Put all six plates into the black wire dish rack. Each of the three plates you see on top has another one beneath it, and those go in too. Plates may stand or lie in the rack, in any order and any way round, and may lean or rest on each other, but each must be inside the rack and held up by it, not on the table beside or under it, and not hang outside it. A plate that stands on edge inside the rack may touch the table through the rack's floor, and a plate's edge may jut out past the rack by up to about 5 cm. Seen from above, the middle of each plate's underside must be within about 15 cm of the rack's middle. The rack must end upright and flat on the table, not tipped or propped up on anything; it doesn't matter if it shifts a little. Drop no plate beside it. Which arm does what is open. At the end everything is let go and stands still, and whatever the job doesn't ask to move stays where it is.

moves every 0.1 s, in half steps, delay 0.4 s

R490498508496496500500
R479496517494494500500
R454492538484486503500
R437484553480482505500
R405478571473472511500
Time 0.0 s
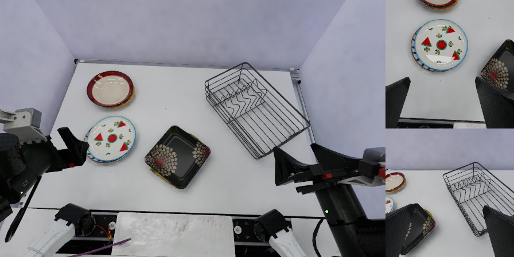C562 R556596293483499599597518517093 L417629305501552585599486508092

R382478580467466514500
R364484581463462518488
R356492579461462520488
R355506571459464522482
R359512565459466522490
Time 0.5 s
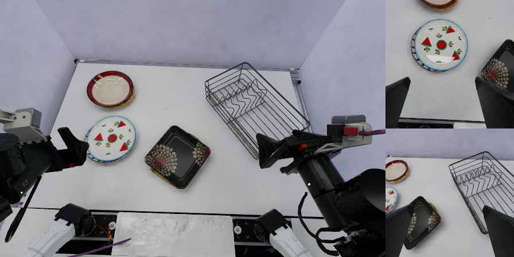C562 R547598304476514596596519521093 L417629305501552585599486508092

R359520559457468522485
R360522551459470524491
R360532545457472522485
R362544541455474522490
R364552537455478520485
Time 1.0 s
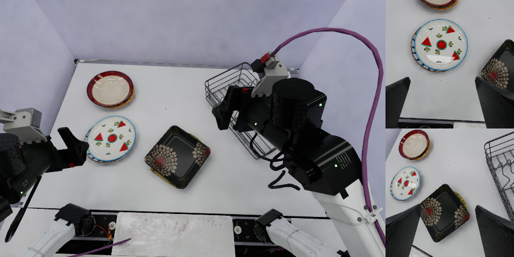C562 R520606324457543580590532531071 L417629305501552585599486508092

R367560531455480518491
R371568522453482516485
R375572516453482516490
R380580510453484516486
R384588504453486514492
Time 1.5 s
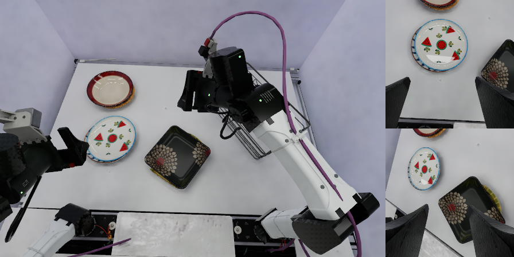C562 R492625338444563553582549529047 L417629305501552585599486508092

R390592495453488514494
R391594491455490512500
R397596485455490512500
R401598483457492512500
R413586480463494512500
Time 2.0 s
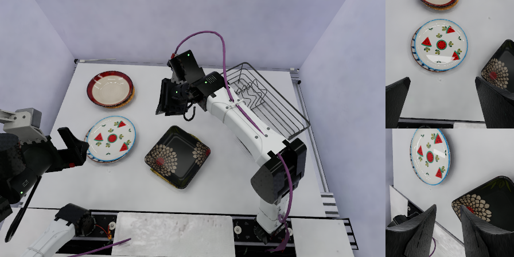C562 R473647343439574529579558519031 L417629305501552585599486508092

R423574478469496512500
R437540485481496513500
R446512493491498514500
R458482500499498514500
R468466504503498514500
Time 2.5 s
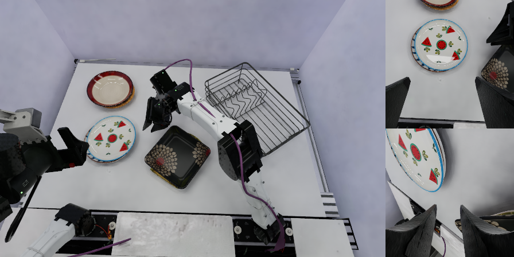C562 R458676341439580503580560503031 L417629305501552585599486508092

R474460503505498514500
R478462501505498512500
R480466499502498510500
R482468497502498510500
R482468497502498510500
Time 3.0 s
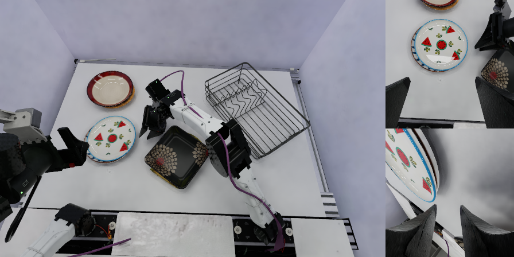C562 R453684339439579497579561498031 L417629305501552585599486508092

R482468497502498510500
R482468497502498510500
R484468497502498510500
R484470497502498508500
R486472497502498508500
R488472497502498506500
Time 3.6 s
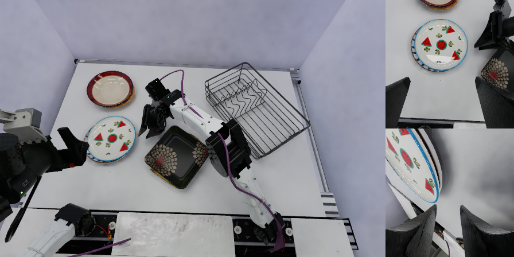C562 R452683340438578498578562499031 L417629305501552585599486508092

R488472497502498506500
R488472497502498506500
R488472497502498506500
R488472497502498506500
R490474496502498506500
R492476498502498506500
R498482500
R500484502
R500484502
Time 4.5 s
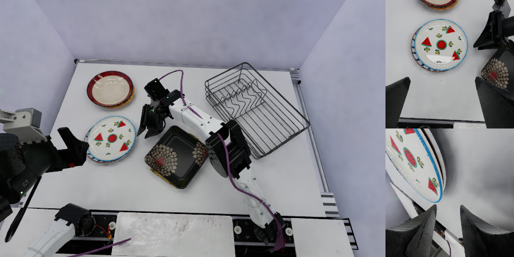C562 R451682339437577498577563499031 L417629305501552585599486508092

R500484504
R500484504
R500484504
R500484504
R500486504
R500486504
R500486504
R500486504
R496474500
R494462498
R486458495
R479460487
R479494485
R481528485
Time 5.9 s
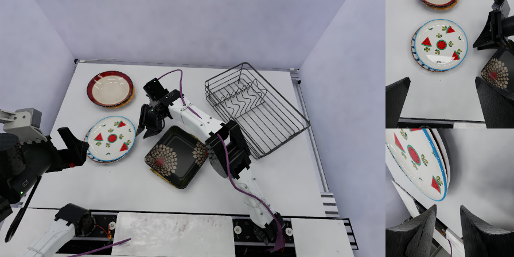C562 R450681339436576497576564500031 L417629305501552585599486508092

R487560489496502494500
R488580497496502494500
R486596501496504492500
R484608501496504490500
R484600499496502490500
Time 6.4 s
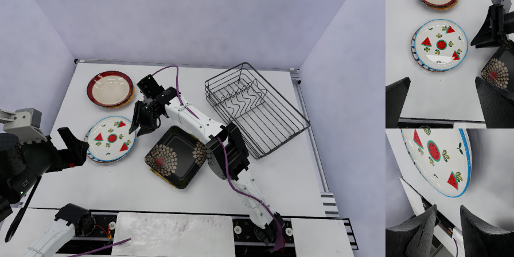C562 R445674337433574498574567502031 L417629305501552585599486508092

R486586499496502490500
R494564502498504492500
R498546506500504494500
R498532508502504496500
R500528508502504496500
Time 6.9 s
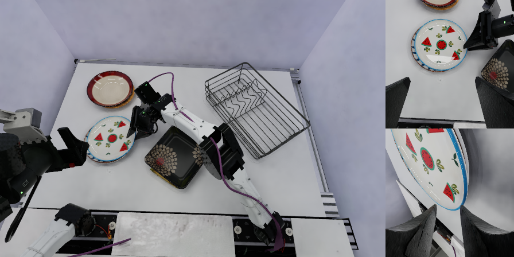C562 R441683337433574497574567502031 L417629305501552585599486508092

R502530506502504494500
R504530506502504494500
R504530506502504494500
R504530506502502494500
R504530506502502494500
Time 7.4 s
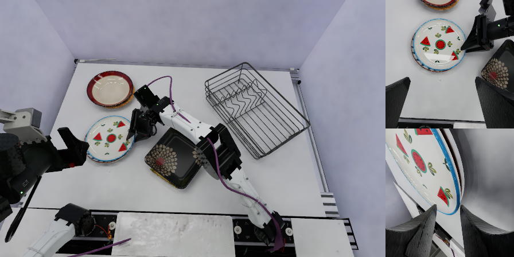C562 R440686336433574497574567501031 L417629305501552585599486508092

R504530506502502494500
R504530506502504494500
R504530504502504494500
R502530504500502494500
R504530502500502494500
R504530502500502494500
R504528502500502494500
R504528502
R506538502500502492500
R508550502498504490500
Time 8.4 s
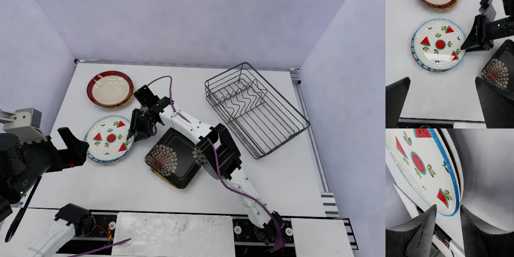C562 R440687337433574498574567501031 L417629305501552585599486508092

R508550502498502490500
R506546500498502490500
R506540500500502492470
R504530500500502494470
R504524500500502494481
R504524502500502494493
R504524502500502494493
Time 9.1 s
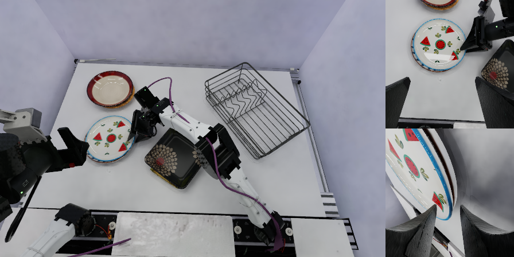C562 R440690337435576497576565500025 L417629305501552585599486508092

R504524502500502494493
R504524502
R506524500
R504524500
R504522500
R504522500
R504522500
R504522500
R504522500
R504522500
R504520500
R504520500
R506520498
R506520498
R502506500502500498493
R500492500502500502493
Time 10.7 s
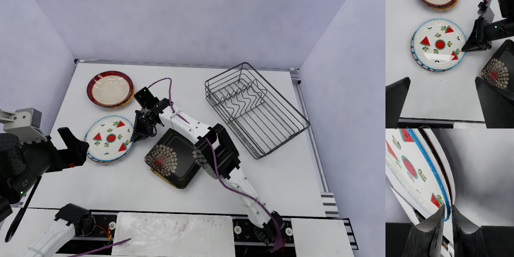C562 R440690337435576497576565499008 L417629305501552585599486508092

R494466500504498506493
R488442503504498510493
R484416503507496514493
R480392505509496518493
R476368505511494523493
R476350501511494529493
R482314501514494535494
R490282498514496539494
R520248495514510541494
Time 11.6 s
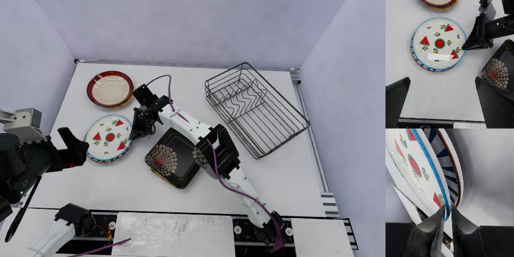C562 R439686338434575498575566500007 L417629305501552585599486508092

R548214496516522543494
R590208496518540545494
R617218510522556545494
R639264523524570543494
R646308533522578537494
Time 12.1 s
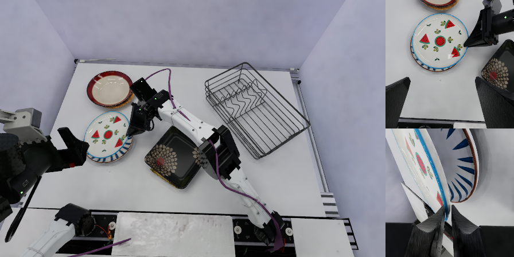C562 R440675337433574499574567498007 L417629305501552585599486508092

R646348537520582533494
R646370535518584531494
R650382535519584529494
R656384534521586529494
R660388534523586529494
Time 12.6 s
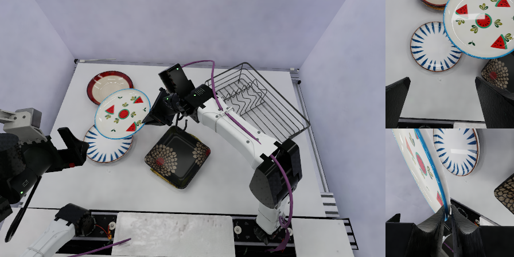C562 R465645335433569527564572475007 L417629305501552585599486508092

R664396532523588527494
R670412528521588523494
R673428522517588519494
R679444519515588517494
R683454515513590515494
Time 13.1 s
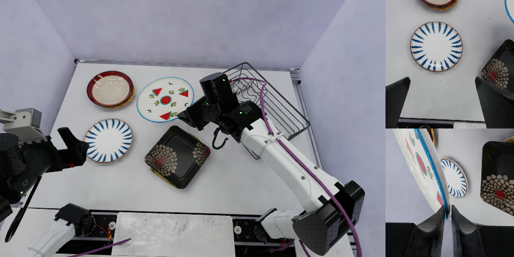C562 R495638337454569556544573447007 L417629305501552585599486508092

R685466511513588513494
R687472507511588511494
R680494499506584508494
R674516493500580504494
R647536485494570502494
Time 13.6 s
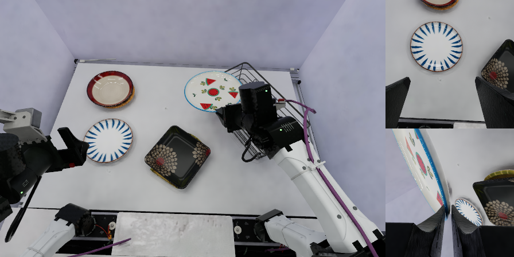C562 R527635338486569571511572432007 L417629305501552585599486508092

R627546480492560502494
R589540482494542502494
R561536487498530500494
R536524494502518500494
R522518499504512498494
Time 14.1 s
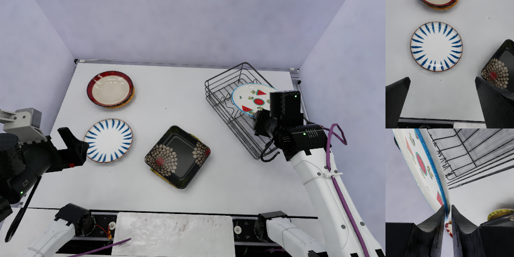C562 R558644336519577561477564427007 L417629305501552585599486508092

R520502505508510498494
R518490509512508497494
R519482511514508497494
R519480513514508497494
R519480513514508497494
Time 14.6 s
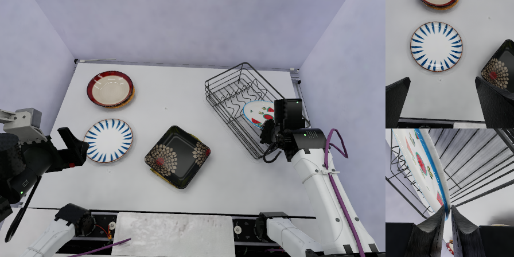C562 R565654331525584549467555423007 L417629305501552585599486508092

R519480513514508497494
R519480513514508497494
R517480511516508497494
R517480511516508497494
R511480511514506497494
R509476512514504497494
R509474512514504497494
R509472512514504497494
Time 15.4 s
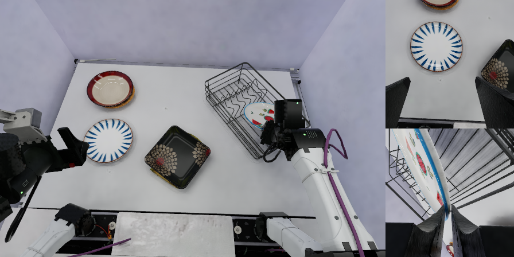C562 R566655331525584548466554423007 L417629305501552585599486508092

R513484521514504497494
R520498531512504499494
R524522543512506501494
R527546551508504502494
R516560543508500502494
R506554536510498504494
R497540522508494504494
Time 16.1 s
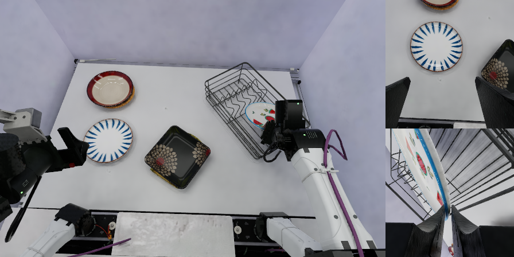C562 R568656332526584548464555425007 L417629305501552585599486508092

R493530514504494504494
R490528504496494506494
R490532491490494506494
R487534483486494507494
R487538475482494507494
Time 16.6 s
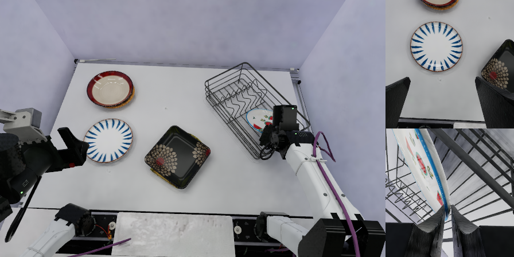C562 R571670334527586543460551424007 L417629305501552585599486508092

R487536473482494507516
R489534473482494507516
R489532473484494507515
R491526474486494505500
R491522474488494505500
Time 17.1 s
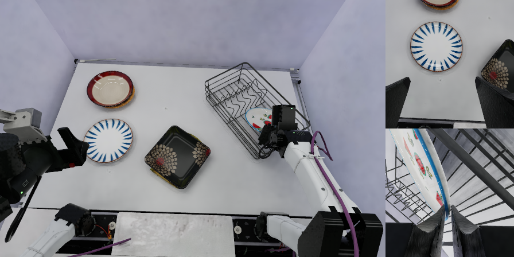C562 R571672336526586544460551424007 L417629305501552585599486508092

R491524474486494505500
R491524474486494505500
R489514471486494505500
R486506469486494505500
R486506469486494505500
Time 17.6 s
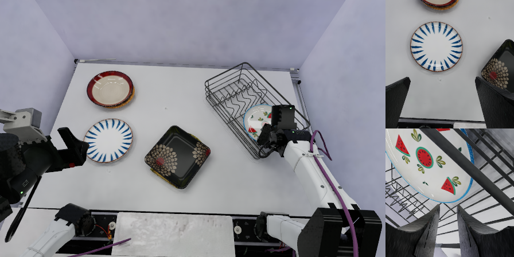C562 R570673336525587542459549423022 L417629305501552585599486508092

R486506469486494505500
R487504473488494505500
R487502475490494504500
R487502475490494504500
R487502475490494504500
R487502475490494504500
R487502475490494504500
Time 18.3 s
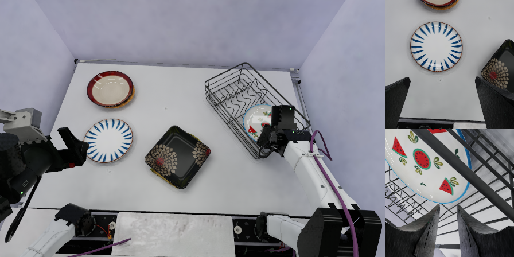C562 R570673335525588541459548422022 L417629305501552585599486508092

R487502477490494504500
R489502479492494504500
R491502484494496502500
R493502488494496502500
R493502488494496500500
R495502488494496500500
R494502490496496500500
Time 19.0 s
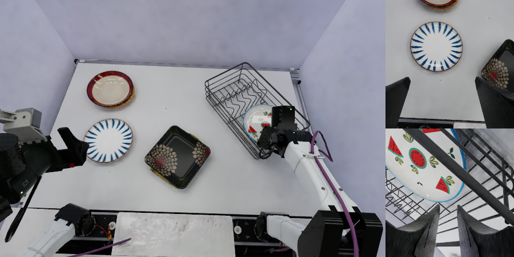C562 R570673333523589540459546421022 L417629305501552585599486508092

R496502492
R496500492
R498502492
R498502492
R496502492
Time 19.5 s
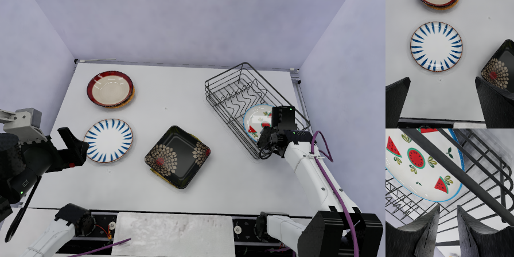C562 R569673333523589539459545421022 L417629305501552585599486508092

R496502492
R496502492
R498502492
R496502492
R491486486
R489472481
R485450477500496498500
R479434475504494494500
R458420492511482487500
R444410507519472479500
R413414528517454479500
R392422543515442481500
R372442550507430484500
R358466553499424484500
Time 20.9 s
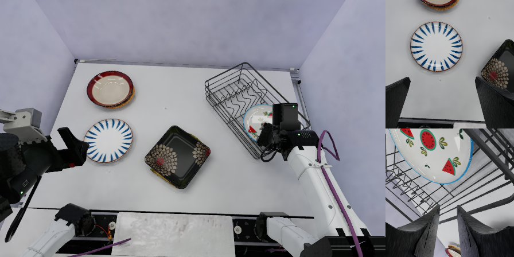C562 R563659333522584549467554422022 L417629305501552585599486508092

R344488548493416486500
R332496544494412490500
R323504535496408494500
R319512527496408498500
R317522517496406500500
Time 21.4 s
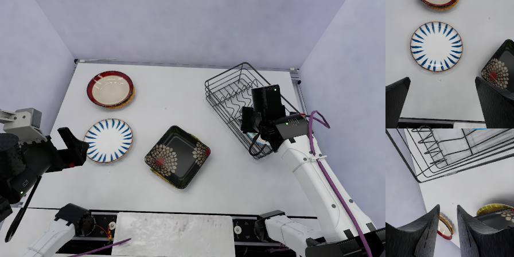C562 R542646341508578562498562421022 L417629305501552585599486508092

R314528511498406502500
R316538501500406504505
R317546493500406508505
R321558481500406510505
R325564475503408512500
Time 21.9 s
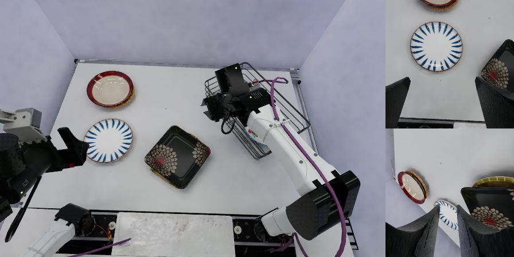C562 R510647349478581554540558429022 L417629305501552585599486508092

R330574464503410514500
R336580456503412518500
R347590449503416520500
R359598445503420522500
R383594448503434520500
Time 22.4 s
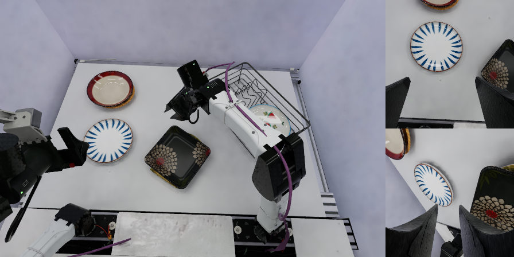C562 R478658348452581534568558456028 L417629305501552585599486508092

R404584455503446520500
R434560467505462516500
R453536480505474516500
R469516489507484514500
R476504495505488512500
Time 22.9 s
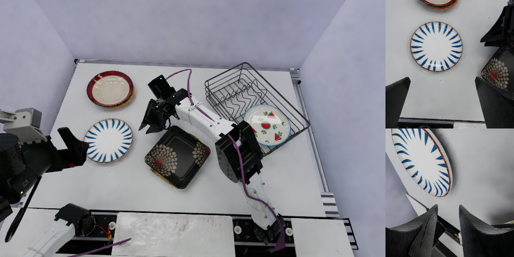C562 R453677340437577507576563486028 L417629305501552585599486508092

R482506493502490508500
R485510489500490506500
R487512489500490504500
R487510489500490504500
R487510489500490504500
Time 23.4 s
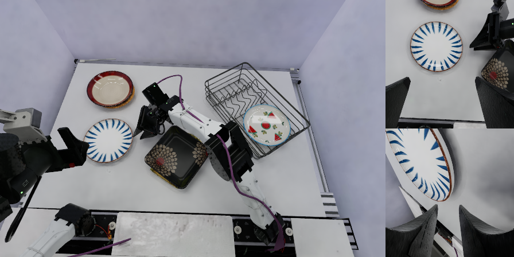C562 R447682338433574503574567495028 L417629305501552585599486508092

R487512489498490504500
R487510489498490504500
R487512487498492504500
R489514487498492504500
R489516487498492502500
R489516487498492502500
